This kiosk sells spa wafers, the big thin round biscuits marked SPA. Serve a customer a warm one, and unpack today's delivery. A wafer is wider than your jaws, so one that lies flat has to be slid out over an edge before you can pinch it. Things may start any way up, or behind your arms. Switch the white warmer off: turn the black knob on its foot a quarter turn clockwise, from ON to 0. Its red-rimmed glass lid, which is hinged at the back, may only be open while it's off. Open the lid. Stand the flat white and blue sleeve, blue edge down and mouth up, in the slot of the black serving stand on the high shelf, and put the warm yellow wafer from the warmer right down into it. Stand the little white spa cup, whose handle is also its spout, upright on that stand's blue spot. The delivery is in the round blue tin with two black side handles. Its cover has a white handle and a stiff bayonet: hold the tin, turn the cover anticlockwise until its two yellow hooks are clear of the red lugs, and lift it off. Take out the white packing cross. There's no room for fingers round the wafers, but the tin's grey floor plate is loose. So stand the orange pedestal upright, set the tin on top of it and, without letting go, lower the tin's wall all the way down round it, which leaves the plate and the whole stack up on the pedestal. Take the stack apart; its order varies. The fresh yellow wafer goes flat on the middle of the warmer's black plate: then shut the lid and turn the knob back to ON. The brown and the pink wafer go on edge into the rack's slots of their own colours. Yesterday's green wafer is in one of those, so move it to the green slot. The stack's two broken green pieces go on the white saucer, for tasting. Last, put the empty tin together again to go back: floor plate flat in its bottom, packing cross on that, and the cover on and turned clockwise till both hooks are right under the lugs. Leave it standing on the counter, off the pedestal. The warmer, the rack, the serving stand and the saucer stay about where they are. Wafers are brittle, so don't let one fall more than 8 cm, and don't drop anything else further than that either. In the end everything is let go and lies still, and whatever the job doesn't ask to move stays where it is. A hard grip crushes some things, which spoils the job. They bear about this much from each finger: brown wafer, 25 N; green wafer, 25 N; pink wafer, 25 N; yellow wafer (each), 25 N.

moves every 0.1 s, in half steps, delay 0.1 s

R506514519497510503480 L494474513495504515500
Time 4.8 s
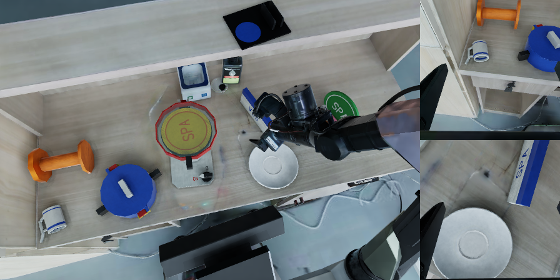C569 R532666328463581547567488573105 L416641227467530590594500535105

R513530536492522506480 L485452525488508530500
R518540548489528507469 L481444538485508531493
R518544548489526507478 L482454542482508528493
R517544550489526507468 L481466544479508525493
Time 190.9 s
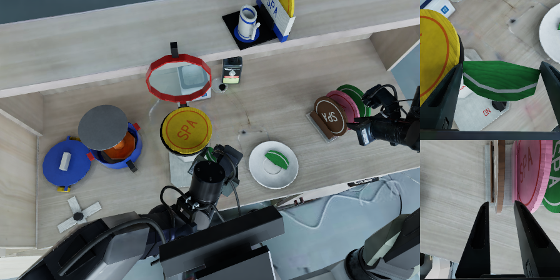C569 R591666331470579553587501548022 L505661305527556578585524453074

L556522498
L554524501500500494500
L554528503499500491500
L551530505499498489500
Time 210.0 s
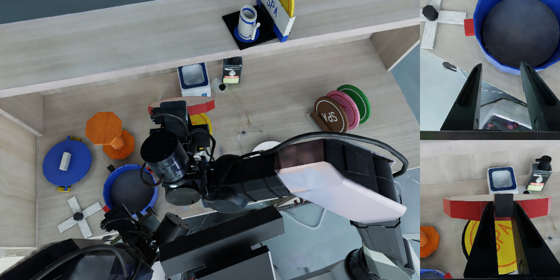C569 R481626319491533594600502509014 L445675269451568555577506563035

R506554443 L425494509473496480506
R504560444 L427508511472494478506
R504564451 L428520514472494478500
R505568455 L427522511473494478500
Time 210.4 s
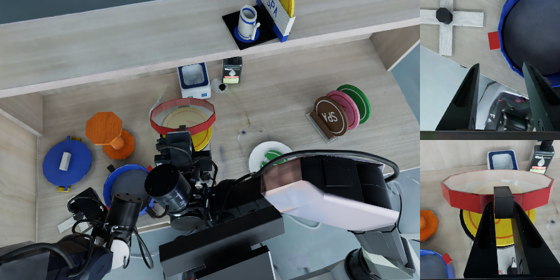C569 R482636309490533594600502509014 L432676270463584539580507560040

R504574463 L425524502475498479500
R503576467 L427524499478500478500
R502570475 L427528492478502478500
R502562482 L427530492477502480500
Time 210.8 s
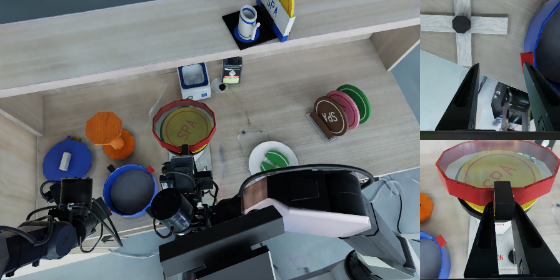C569 R483650303490533594600502510014 L419681271479595524582504557041

R502552488 L428530488477502480500
R501546492 L429530491478502478500
R500528494 L453518495487498487500
R501512496 L478508501496496499500
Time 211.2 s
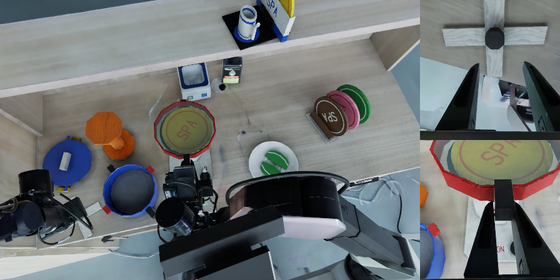C569 R483659301490533594600502510014 L406687269494599510584500554041

R501500498500500500520
R501498498500500500520
R501496498500500500512
R501496498
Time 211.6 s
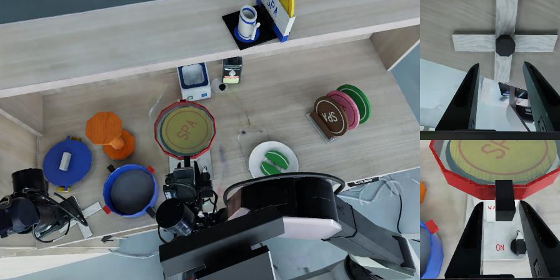C569 R483660301490534594599501510032 L405687269494599509584500555041

R503496499
R502496501
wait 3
R502490475
R506482451
R509504454495494496500
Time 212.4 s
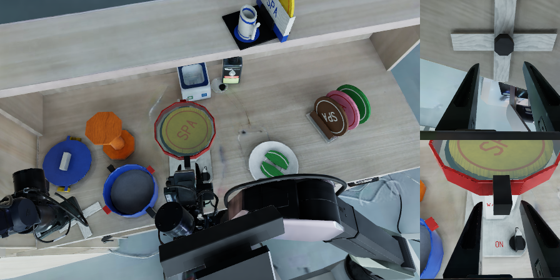C569 R483660298490534594600501510033 L405687268494599509584500554041

R515532473492492493500
R522554491491492490500
R527564496489494488500
R527570501489496490495
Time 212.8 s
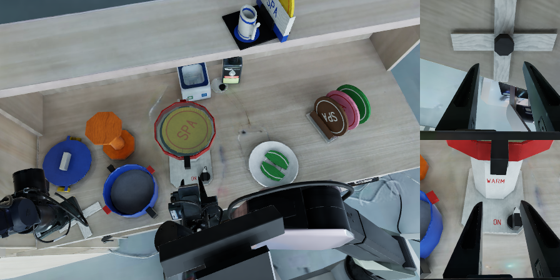C569 R486665292486539591599500516033 L405687268494599509584500554041

R523572499487496489495
R520568503485498493495
R516558503487502494500
R515548505489504496500
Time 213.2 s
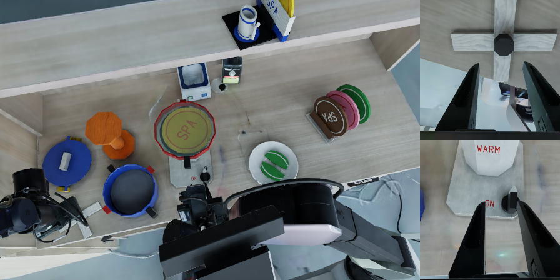C569 R489677291485548586598498518028 L405687268494599509584500554041

R507530504493500496500
R506522506494504498500
R509522505493506502500
R508524507494506500500
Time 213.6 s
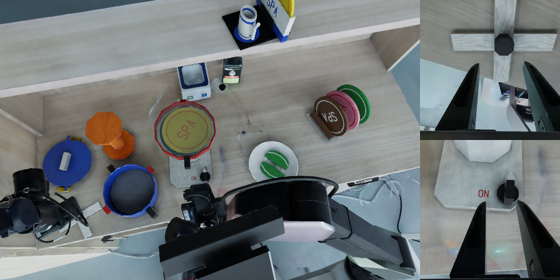C569 R491682291487553584599499516027 L405687268494599509584500554041

R510520508494504500500
R509520505494504500500
R509518505496504501500
R509520505496504499500
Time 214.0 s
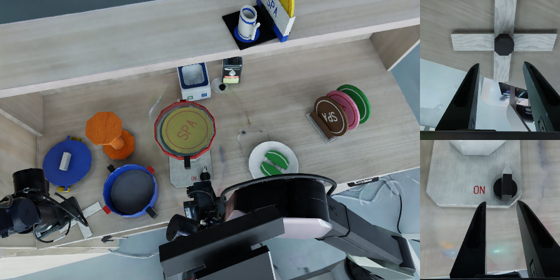C569 R492685292489556582599501513027 L405687268494599509584500554041

R509518505496504499500
R505512504
R501506503
R501504504
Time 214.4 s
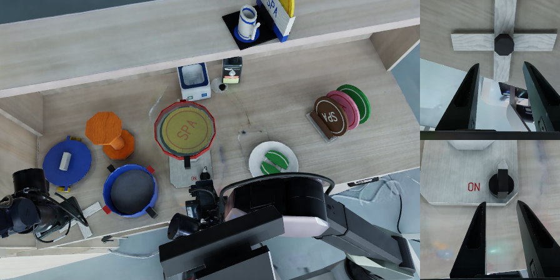C569 R493687292490558581599501512027 L405687268494599509584500554041

R501504503
R501504503
R501504503
hold
hold
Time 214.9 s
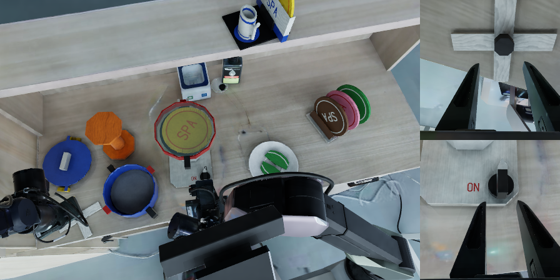C569 R493688293490558581599501511027 L405687268494599509584500554041

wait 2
R499510515500502500500 L501520504
R498518531500504500500 L501540511
R500524538500504500495 L501552509
R499526535500502500495 L501552504
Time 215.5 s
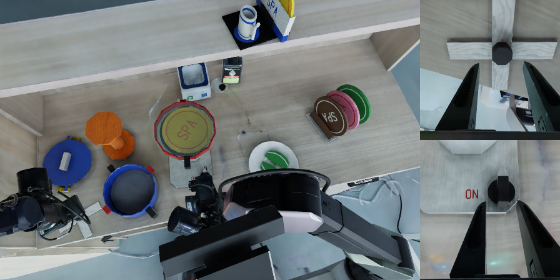C569 R493690296491558581599501510026 L405692270494599509584500554041

R500516519500502500483 L500532500498500499483
R503508505500502500485 L500512500498500499483
R501502498500500500493 L499500502500500500491
hold
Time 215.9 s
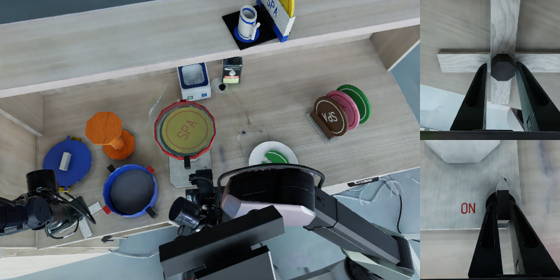C569 R493692300492558581600501509010 L405697270494600508584501554025

hold
hold
L500500500502500501485
L500500500502500501485
L499500502500500500489
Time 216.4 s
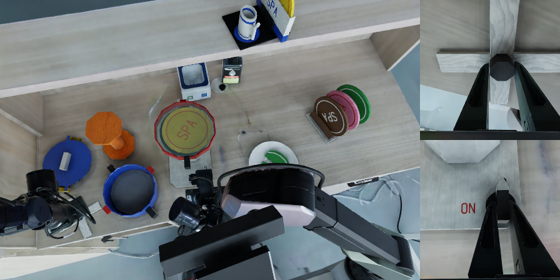C569 R493692300492558581600501509010 L405697270494599508584501554022

L500500500500500500489
L500500500500500500489
R500502500498484499500
R500502500498468499500
R503502499497468501500 L501472504
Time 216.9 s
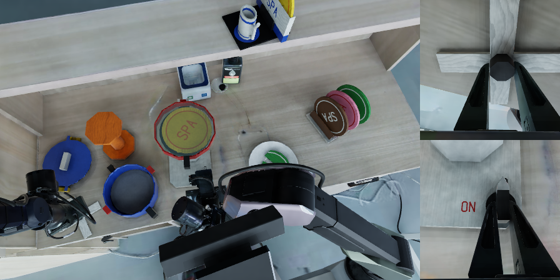C569 R493692300487558581599500516010 L405697270494599508584501554022

R503504499497472501500 L499442508499502502490
R503504499498474499500 L498420518
R503504499498484499500 L499446516
R503504499496482499500 L509454522503500505490
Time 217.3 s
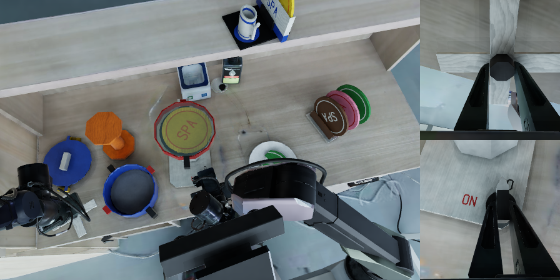C569 R493692300472558577594501534010 L405687272493599508585501553022

R503502499497474497500 L518450527500500506490
R502502501496476499500 L521448532503502505490
R502504501495474496500 L531464527506498502490
R503504499491466495500 L547482516504494499490
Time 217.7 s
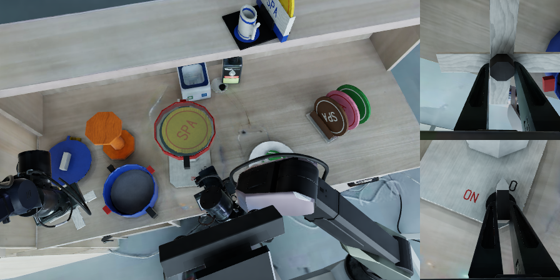C569 R493692300461559571588501548010 L408678276490599509585504553022

R504504499491462495500 L559492511503494497490
R506504500494464494500 L561496512501494496490
R506504500495464496500 L558500515
R506504502497464497500 L559504520
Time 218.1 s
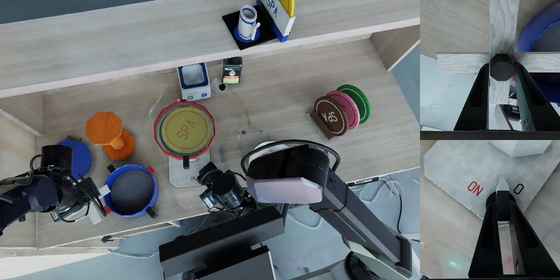C569 R492692299443563554569501572010 L420677279491599510582502557022

R506504502499464497500 L557510519499500497490
R506504502499464497500 L556512523499502496490
R506504502500464500500 L552516526499504497490
R506504502499466502500 L552518528499504497490
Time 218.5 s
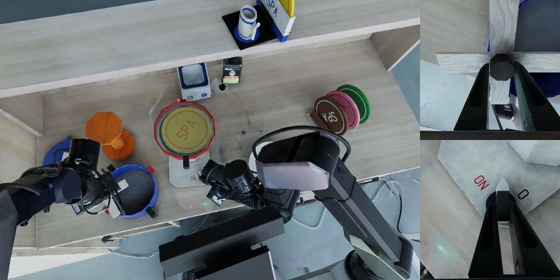C569 R493692299432562539550501587010 L430678283492599510582501557022

R508504503501466504500 L551520530497504497490
R508504503501470504500 L545518528497504497490
R506504502499482502500 L532512519
R505504504500480500500 L515504507
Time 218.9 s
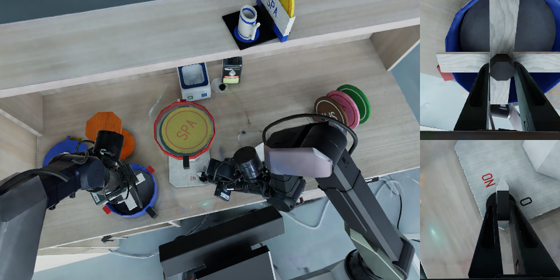C569 R493692299422559522528501596010 L439682288495599509584500554022

R505504504501470503500
R506504502499466502500
R505504504500466500500
R504504506500466500500
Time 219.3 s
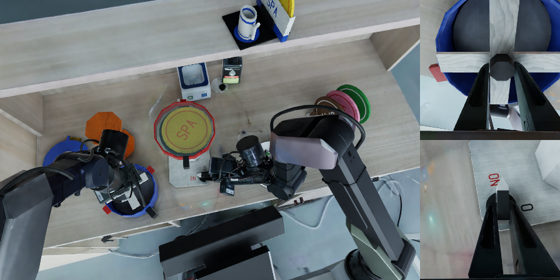C569 R493692299417555505506500600010 L440682288495600508585500553022

R504504506500466500500
R504504506499482497500
R504504506
R506504502499500496516
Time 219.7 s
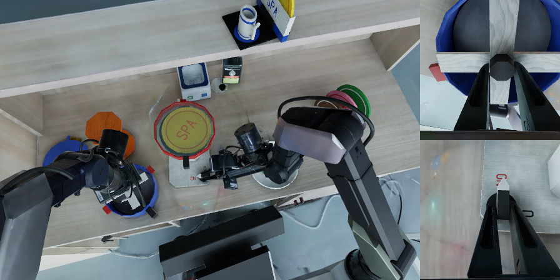C569 R493692299417554488486501599011 L440682288495600508584500554022

R506504502499500496516
R506504502501502496510
R504502501
R504502501
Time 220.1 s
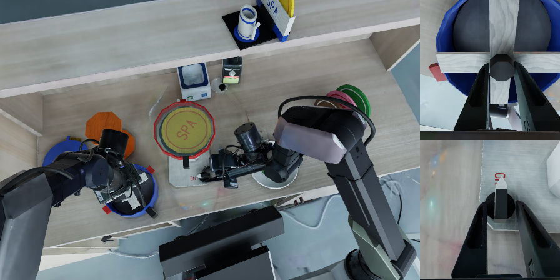C569 R493692299417555488487501599026 L440682288495600508584500554022

hold
hold
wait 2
R513494500
R520488503
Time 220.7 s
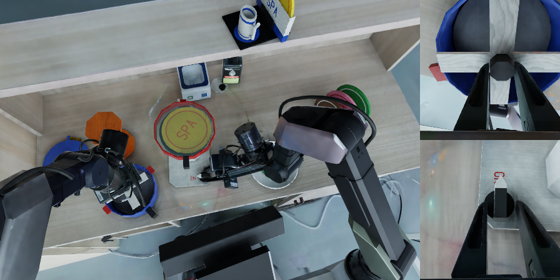C569 R494692299417555489487500599026 L440682288495600508584500554022

R522484503
R507482504
R502478507502498507500
R504480506502498507500
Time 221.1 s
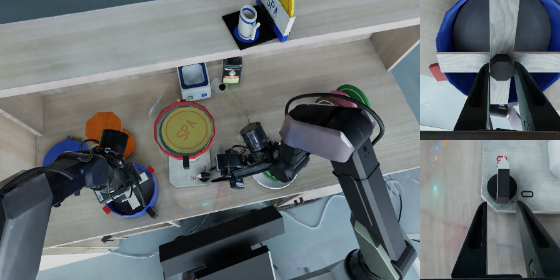C569 R498692299419558489488502599026 L440682288495600508584500554022

R508480507
R506478506
R504478506
R503480505
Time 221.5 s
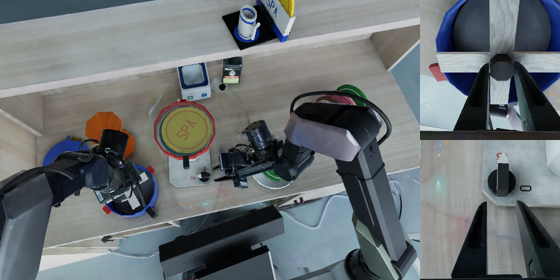C569 R500691300419557489488502599026 L440682288495600508584500554022

R499484504
R494486504
R494488504
R494488504
